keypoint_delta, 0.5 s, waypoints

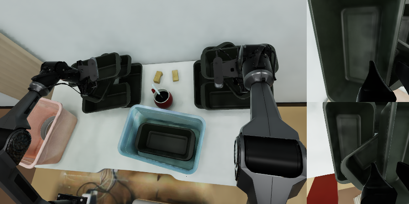R 139 647 341, 1 96 29, 4 -29 96, 37. L -449 649 398, 4 96 29, 12 28 -95, 37. Camera 880, -24 90 37, 97 26 0

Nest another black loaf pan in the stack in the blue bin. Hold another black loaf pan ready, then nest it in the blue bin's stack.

R499504498499499498499501498 L502501499501502498500498506
